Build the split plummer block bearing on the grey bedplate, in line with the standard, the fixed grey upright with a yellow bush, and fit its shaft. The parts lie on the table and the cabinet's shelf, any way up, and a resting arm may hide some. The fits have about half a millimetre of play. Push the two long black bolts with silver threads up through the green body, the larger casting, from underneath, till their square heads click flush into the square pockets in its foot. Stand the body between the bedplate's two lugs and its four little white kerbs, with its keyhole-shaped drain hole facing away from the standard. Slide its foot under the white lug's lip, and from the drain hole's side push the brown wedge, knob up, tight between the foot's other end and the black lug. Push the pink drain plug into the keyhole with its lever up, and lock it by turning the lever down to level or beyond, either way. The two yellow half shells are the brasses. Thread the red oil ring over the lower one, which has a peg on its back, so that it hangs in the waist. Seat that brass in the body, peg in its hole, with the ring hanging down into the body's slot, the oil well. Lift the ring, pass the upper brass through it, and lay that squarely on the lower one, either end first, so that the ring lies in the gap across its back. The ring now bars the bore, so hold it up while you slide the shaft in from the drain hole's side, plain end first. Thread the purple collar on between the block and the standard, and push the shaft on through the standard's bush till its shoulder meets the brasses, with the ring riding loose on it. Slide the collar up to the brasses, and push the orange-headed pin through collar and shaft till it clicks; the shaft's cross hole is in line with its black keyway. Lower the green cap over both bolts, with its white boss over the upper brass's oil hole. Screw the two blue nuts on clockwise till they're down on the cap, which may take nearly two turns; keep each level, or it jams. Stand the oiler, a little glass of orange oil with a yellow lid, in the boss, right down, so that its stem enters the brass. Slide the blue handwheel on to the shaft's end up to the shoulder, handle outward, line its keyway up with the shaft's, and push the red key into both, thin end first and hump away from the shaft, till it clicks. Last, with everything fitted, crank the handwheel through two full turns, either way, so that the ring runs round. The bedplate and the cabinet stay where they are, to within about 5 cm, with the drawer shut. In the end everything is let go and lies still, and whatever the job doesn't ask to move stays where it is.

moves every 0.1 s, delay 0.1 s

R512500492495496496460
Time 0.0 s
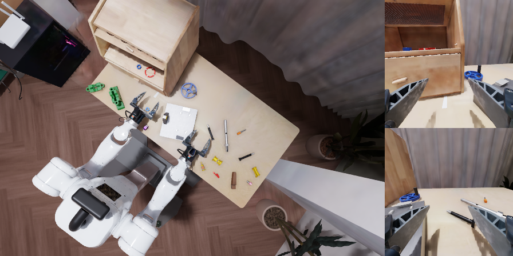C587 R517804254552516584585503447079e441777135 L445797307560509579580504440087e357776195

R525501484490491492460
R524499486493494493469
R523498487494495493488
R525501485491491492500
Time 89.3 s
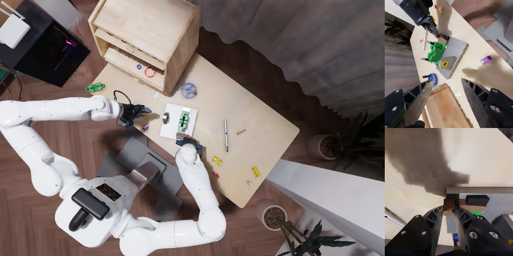C587 R499809251508593535402500522021e521706166 L441783283563578500425560472057e328702270

R494500501
R492500502
R492501502
R494500502
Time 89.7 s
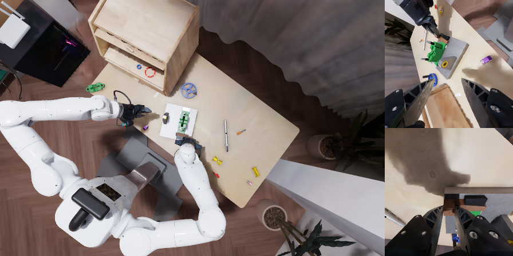C587 R498809252509593534403501523021e521707167 L441783283563578500425560472057e328702270

R494500501
R494500501
R495500501
R495500501
R495500501
R495500501
R495500501
R495500501
R495500501
R495500501
R495500501
R495500501
R495500501500500501514
R495500501500500501510
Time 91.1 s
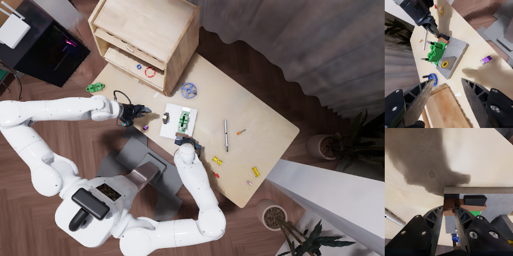C587 R497809252508593534403500523027e521707167 L441783283563578500425560472057e328702270

R496500501500499500507
hold
hold
hold
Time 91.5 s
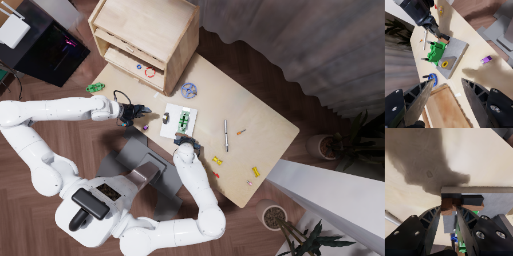C587 R497809252508593535402500522031e521706166 L441783283563578500425560472057e328702270

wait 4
R499490496500500500509
R498479492500500500509
R508479487500506501505
R516483484500510503500
R524492481499514504500
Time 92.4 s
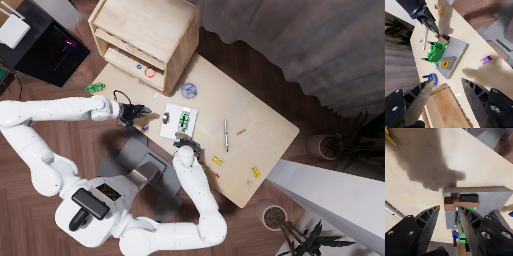C587 R500802246509594533405498531039e522704159 L441783283563578500425560472057e328702270

R529498480499517504500
R520500487499511502500
R521500487499511502500
R527501483499515503500
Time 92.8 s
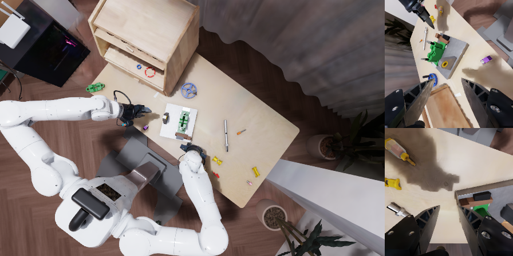C587 R509802239511595529413495548039e522704151 L441783283563578500425560472057e328702270

R522501487500511502500
R521500487499511503500
R526500482499516504500
R522500487500512502500
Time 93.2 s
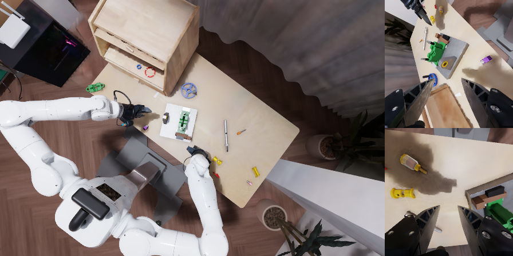C587 R517803233511596526422492562039e522705146 L441783283563578500425560472057e328702270

R521501487499511502500
R527501482499515503500
R522500487499511502500
R521501486499511503500
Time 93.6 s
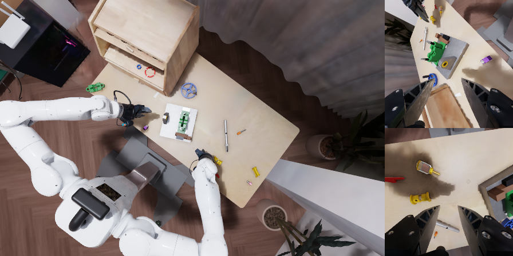C587 R525803227512597522433491574039e521705140 L441783283563578500425560472057e328702270

R526501482499515504500
R522500486499512502500
R522499488500512502500
R527500483499515503500
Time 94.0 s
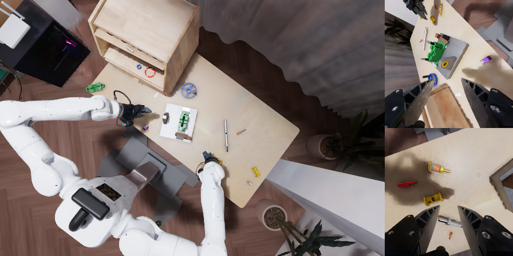C587 R535804220511598518450489586039e520706136 L441783283563578500425560472057e328702270

R522500486499511502500
R521500487500511502500
R527500482499516503500
R522500486499512502500
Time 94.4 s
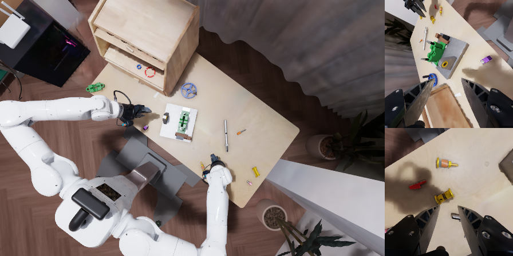C587 R544805214510598514467490594039e519706134 L441783283563578500425560472057e328702270

R521499488500511502500
R526500483500515504500
R522500486499512502500
R522500486499511502500
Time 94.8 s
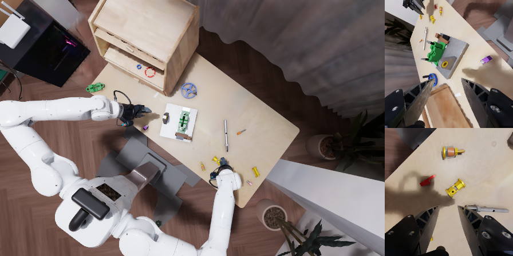C587 R551805209509599512481490598039e519706133 L441783283563578500425560472057e328702270

R526501482499515504500
R521501486499511502500
R521501486499511502500
R525501482499515503500
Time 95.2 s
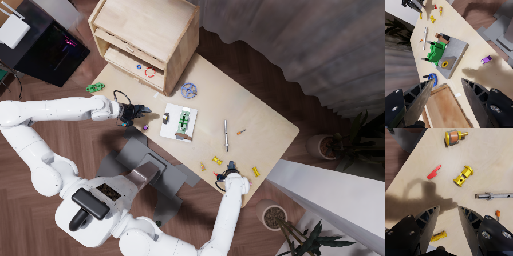C587 R560806202505599509502491600039e519707133 L441783283563578500425560472057e328702270

R521500486499511502500
R520500487499511502500
R526501483499515503500
R521501485499511502500
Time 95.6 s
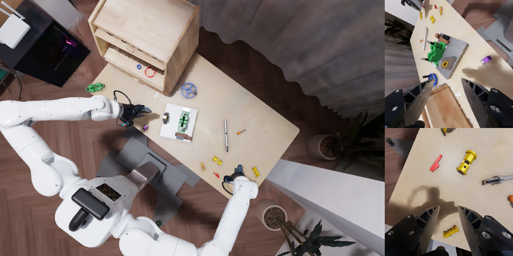C587 R568806196503600507518493598039e520707135 L441783283563578500425560472057e328702270

R521501486499511502500
R525501483499515504500
R521500485499511502500
R519501486499510501500
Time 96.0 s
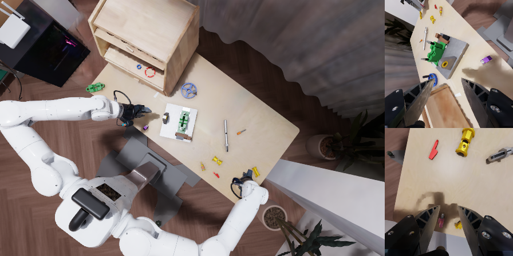C587 R577806190501600505534495594039e521708140 L441783283563578500425560472057e328702270

R519501487499512503500
R521500485499512502500e503501518
R513500491499506501500
R512500491499505500500
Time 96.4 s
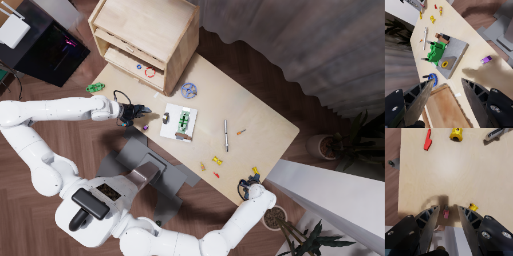C587 R583807186497600504547498588039e522709145 L441783283563578500425560472057e328702270

R511500493500506501500
R511500491499506501500
R509500494499505501500
R507500496500504501500
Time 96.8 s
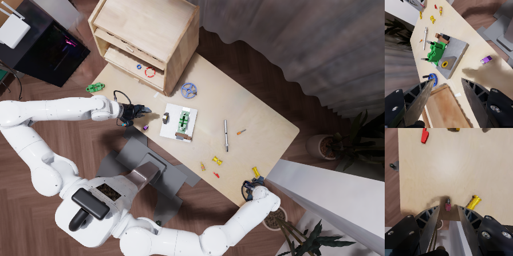C587 R587807183496600503553500585039e522710149 L441783283563578500425560472057e328702270

R507500496500504500500
R507500495500504500500
R507500496500504501500
R505500497
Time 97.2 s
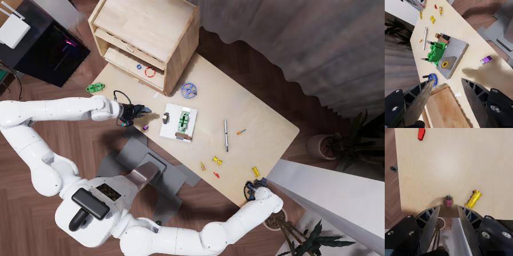C587 R589807181495600503557500582039e522712151 L441783283563578500425560472057e328702270

R503500498
hold
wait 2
R500509501500501500492
R500517501500501500492
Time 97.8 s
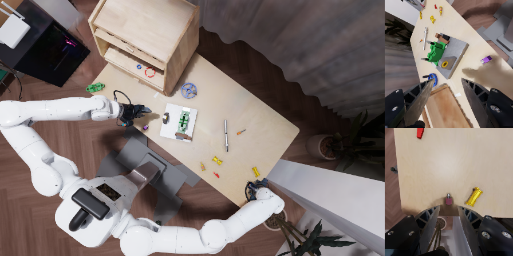C587 R589808181495600503558500581036e522714153 L441783283563578500425560472057e328702270

R499519501500500500495
R500515499
R500512500
R500509500
